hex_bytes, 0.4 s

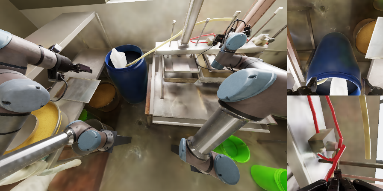R 617 399 708, 46 38 80, 19 -93 33, 0. L -397 342 375, 7 87 49, -99 0 14, 87. Camera 768, -7 88 48, 100 8 0

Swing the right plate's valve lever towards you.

7CB84C8C0800800800FFF80080080080080080000C
